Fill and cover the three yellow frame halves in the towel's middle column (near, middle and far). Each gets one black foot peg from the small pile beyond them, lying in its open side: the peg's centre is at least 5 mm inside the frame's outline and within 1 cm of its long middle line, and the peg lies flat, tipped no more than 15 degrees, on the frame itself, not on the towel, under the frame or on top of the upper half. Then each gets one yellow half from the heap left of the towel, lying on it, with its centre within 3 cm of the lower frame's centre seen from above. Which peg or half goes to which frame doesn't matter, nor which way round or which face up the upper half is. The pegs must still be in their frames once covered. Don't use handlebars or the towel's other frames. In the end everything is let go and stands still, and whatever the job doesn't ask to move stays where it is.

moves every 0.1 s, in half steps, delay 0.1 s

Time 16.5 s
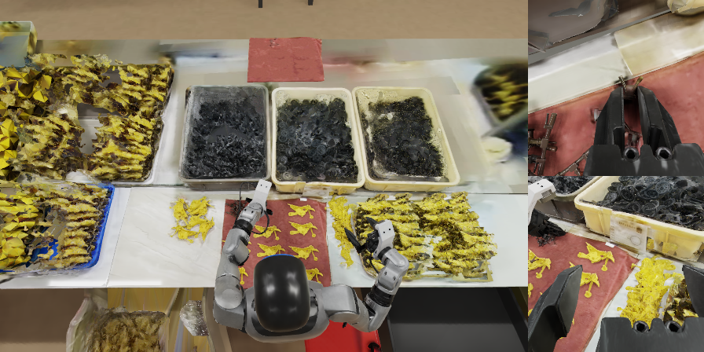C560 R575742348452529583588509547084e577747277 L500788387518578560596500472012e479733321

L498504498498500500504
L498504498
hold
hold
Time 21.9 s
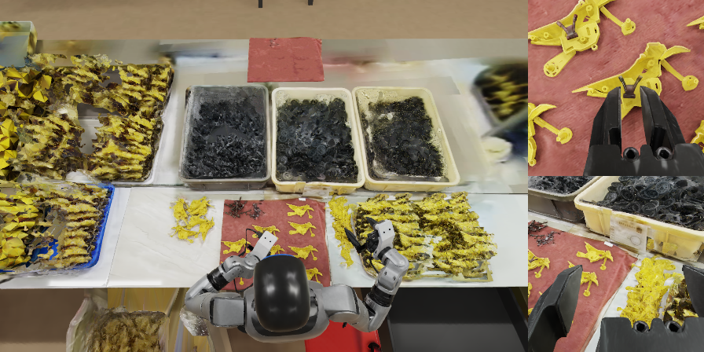C560 R575742348452529583588509547084e577747277 L504784336534578553584500446019e451749290

L502504496
L502504498
hold
hold
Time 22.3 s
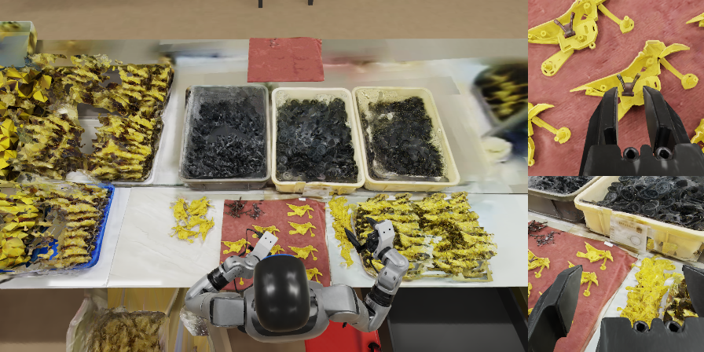C560 R575742348452529583588509547084e577747277 L504785336534578553584500446021e451749290

hold
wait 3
L497482506
L497466510
L493464534500484498508
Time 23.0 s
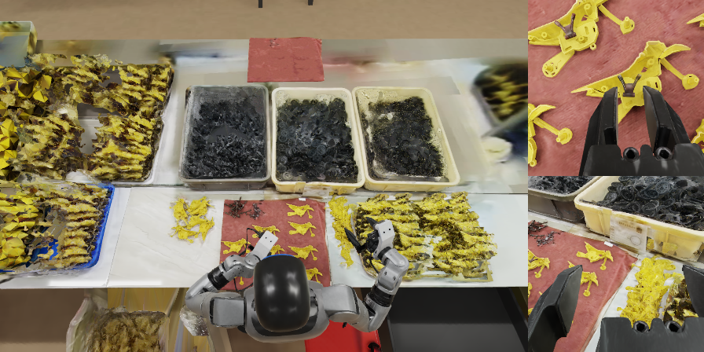C560 R575742348452529583588509547084e577747277 L504784336533578552584501445021e452749292

L489472553500470496508
L479490572498462498500
L473500580498462500500
L475502572498468500500
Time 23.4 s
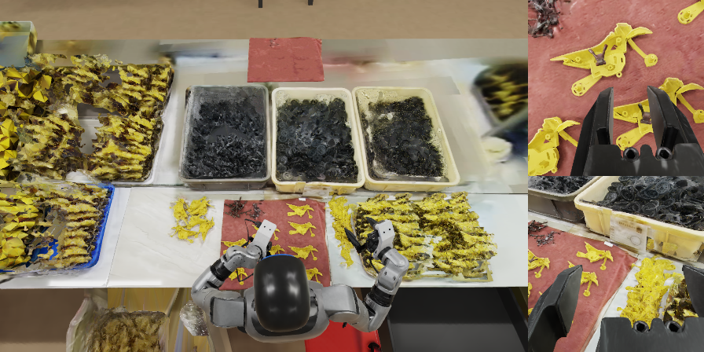C560 R575742348452529583588509547084e577747277 L503779346526578557591500458028e455749297

L473504572498468500500
L471504578500466500500
L473502572502468500500
L471502572502468502500
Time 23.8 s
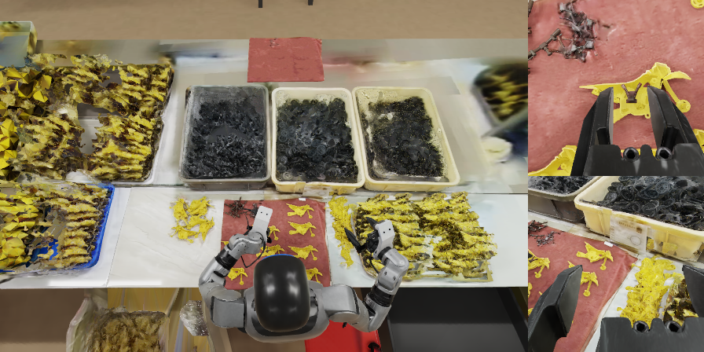C560 R575742348452529583588509547084e577747277 L500780358516579560597500475028e460748303

L474500570502470502500
L476500566502472500500
L479502550500478500500
L482500541500480500500
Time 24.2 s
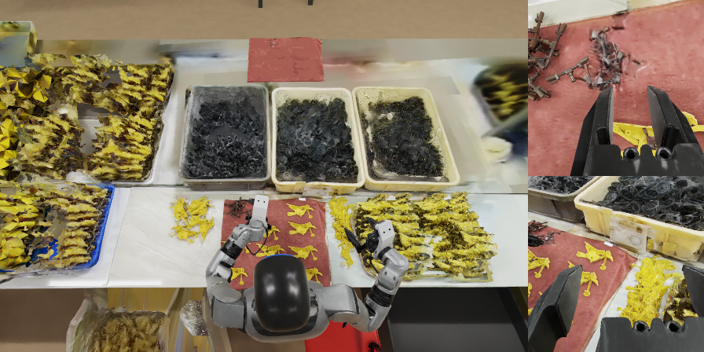C560 R575742348452529583588509547084e577747277 L497781369505579562600501491028e465746309

L485498535502482500500
L487496533504484500500
L489494529504488500500
L492492525504490498500
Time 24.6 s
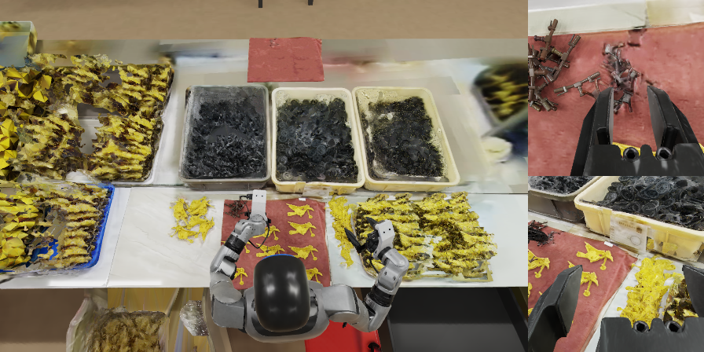C560 R575742348452529583588509547084e577747277 L495782374499579561600501501028e468745311

L492492523502490498500
L492492523502490500500
L492492525504490500500
L494492518504492500500
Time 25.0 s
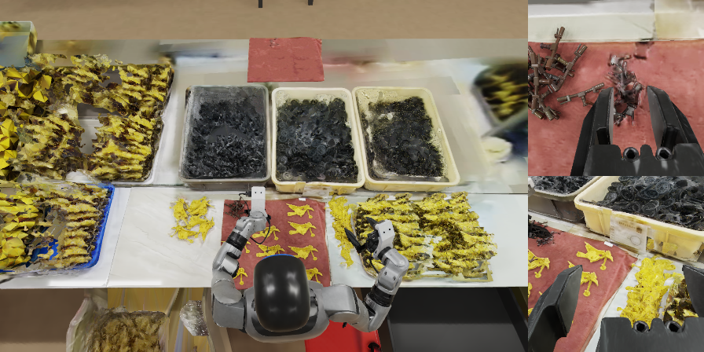C560 R575742348452529583588509547084e577747277 L494782377496579561600501505028e470743313

L497490514504496500500
L499488510
L499488510
L499490508
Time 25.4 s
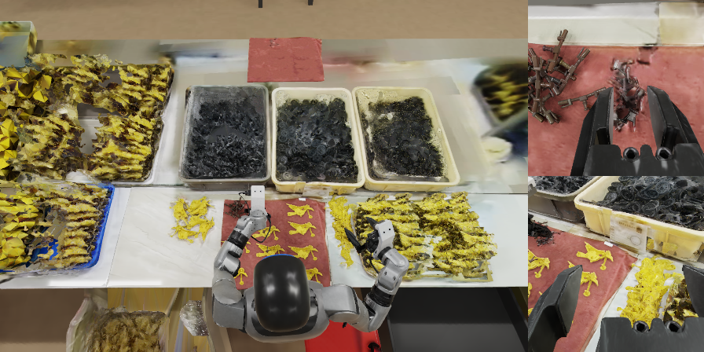C560 R575742348452529583588509547084e577747277 L493783378494579561600501508028e471743314

L499490508
L499492506
L500494504
L500496502
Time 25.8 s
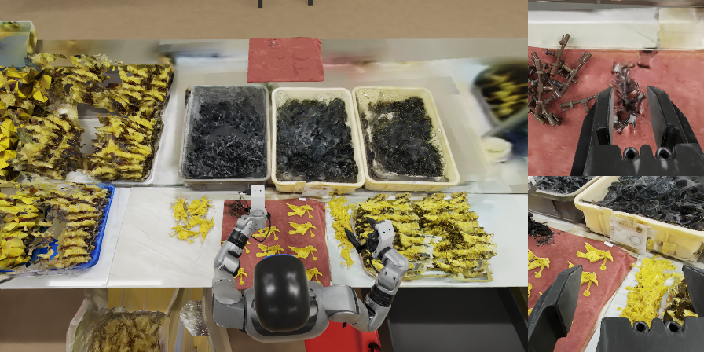C560 R575742348452529583588509547084e577747277 L493782379494579562600502508028e471742314

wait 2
L497504516498500500500
L493508528
L487518529
L489522513
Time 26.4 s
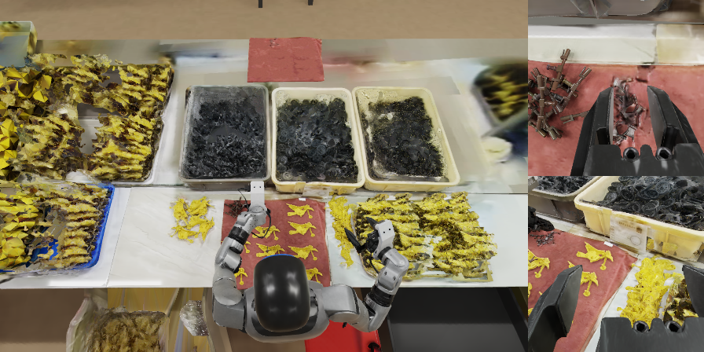C560 R575742348452529583588509547084e577747277 L493781383495578562600500508028e472740316

L491524505494498501500
L496522504
L496522504
L494522503496500502500
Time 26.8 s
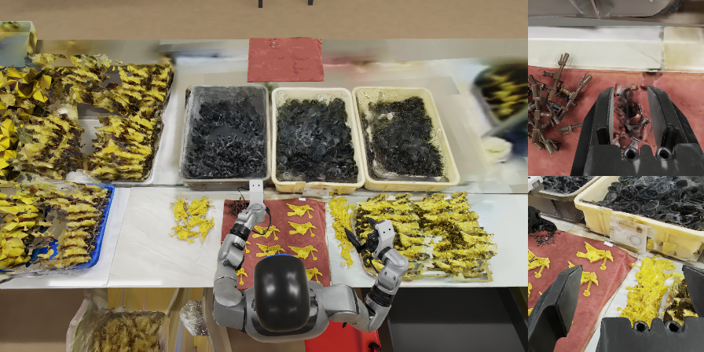C560 R575742348452529583588509547084e577747277 L492784385494579561600500509028e474738318

L496520502
L496522500
L496518498
L496514498
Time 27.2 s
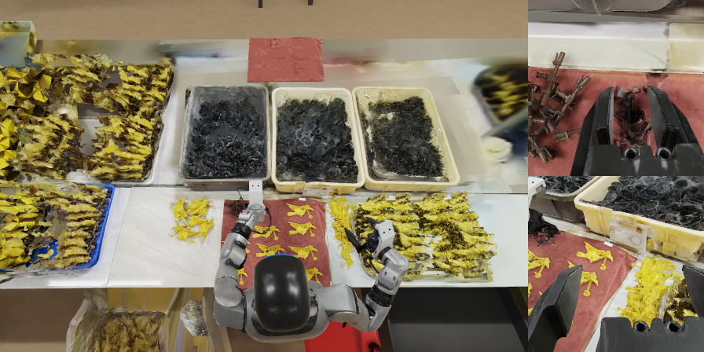C560 R575742348452529583588509547084e577747277 L492787385495580559600500510028e476737319

L498508498500502504494
L498506498498502504494
L498506498498500504488
L496506496498500502488
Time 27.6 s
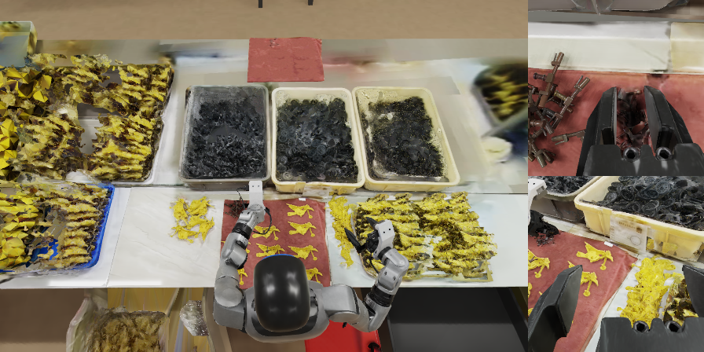C560 R575742348452529583588509547084e577747277 L492787386495580560600500509021e477737319

L496506496498500502489
L498504496498502502494
L500506496498500502494
L500504496498500500494
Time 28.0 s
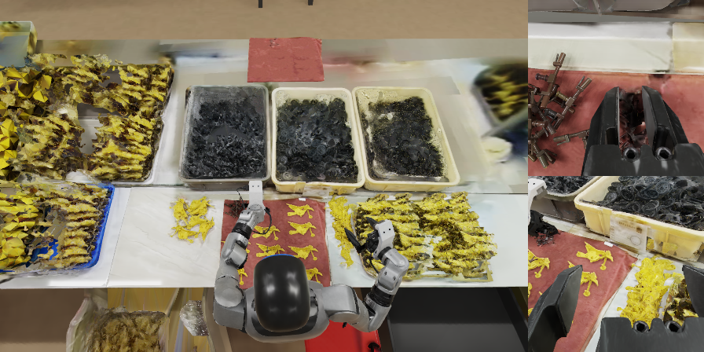C560 R575742348452529583588509547084e577747277 L491788386494580560600501509019e477736319

L498504498498500500504
L500504496
L498504498
hold
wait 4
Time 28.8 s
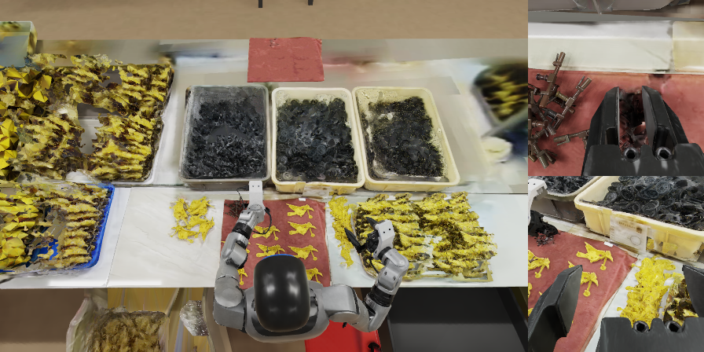C560 R575742348452529583588509547084e577747277 L491788386494580560600501509019e477736319

hold
L498500502
L494498503
L489496507
L487496509
L487478507
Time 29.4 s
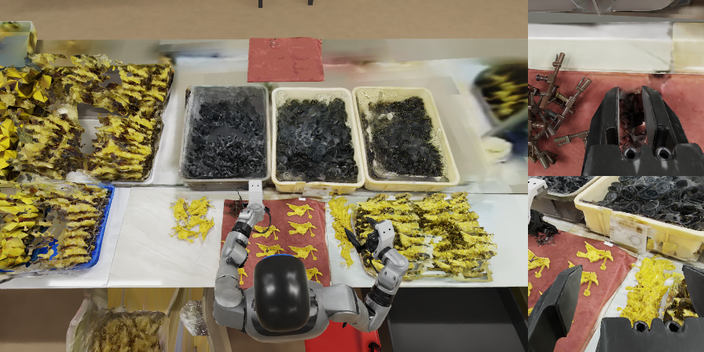C560 R575742348452529583588509547084e577747277 L491788386495581559600500508019e477735320

L491458505
L499456506510514501500
L513458509518528496500
L516458503522538496500
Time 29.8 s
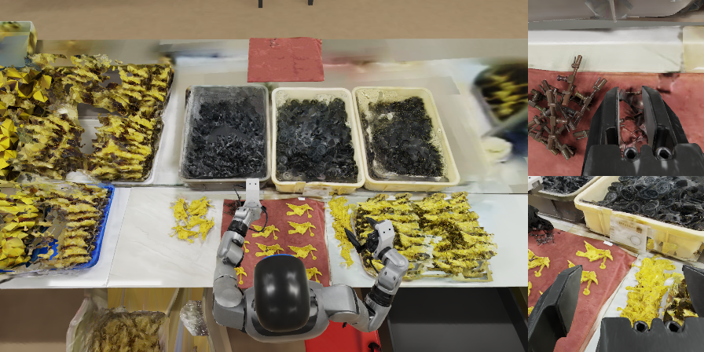C560 R575742348452529583588509547084e577747277 L488784386495580559600502505019e473735319

L522450498522544496500
L526446480522544496500
L529448462521546494500
L533458443517544491500
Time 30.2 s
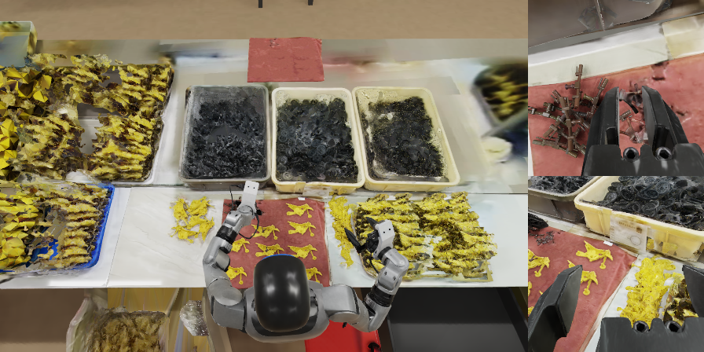C560 R575742348452529583588509547084e577747277 L488780382510575566598502482019e462738315

L536468433515544491500
L535474451511532491500
L533476451509528491500
L527480442507528493500
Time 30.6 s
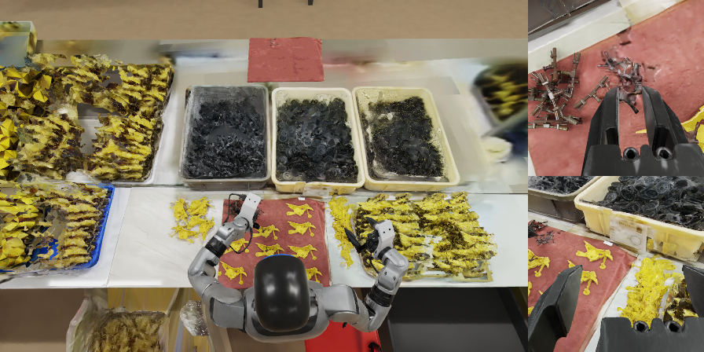C560 R575742348452529583588509547084e577747277 L491778371527572564592502460019e452739307

L522482436507528493500
L528480434507528495500
L528482432505528494500
L525484428504528496500
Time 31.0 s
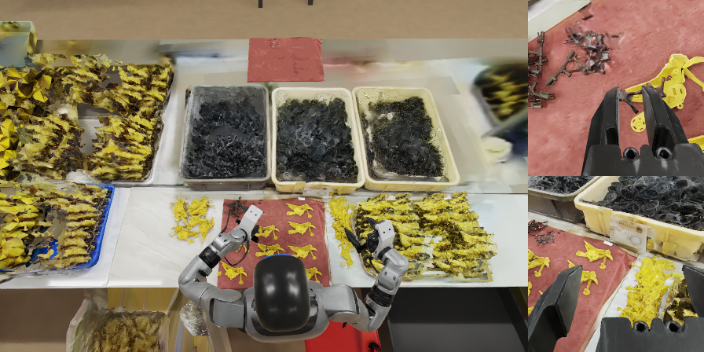C560 R575742348452529583588509547084e577747277 L494779358537572558584500446019e447739300

L519484447504520496500
L521484448504520496500
L519486442502522498500
L519490427500524500500
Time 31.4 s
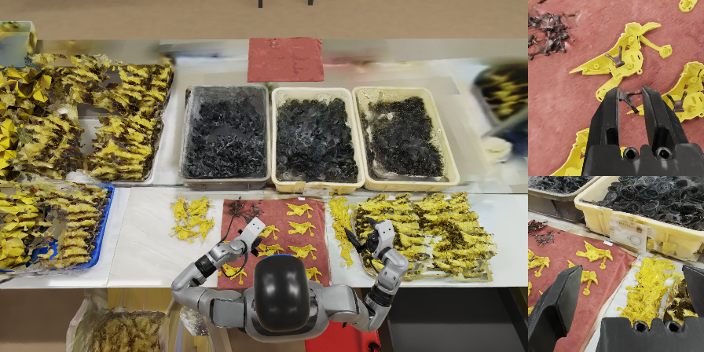C560 R575742348452529583588509547084e577747277 L496779347544573552577499436019e443738296

L519488447502520500500
L517490445502520500500
L516492437500520502500
L516494429500522504500
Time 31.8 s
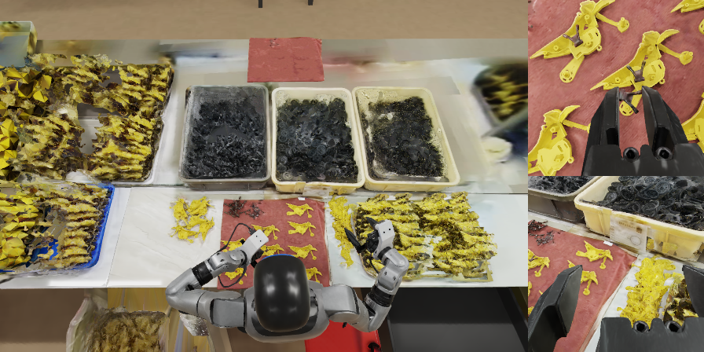C560 R575742348452529583588509547084e577747277 L498779334549576543567498426019e440736291

L517492443500518502500
L512494455502516504500
L509494463502514502500
L507496466502512502500
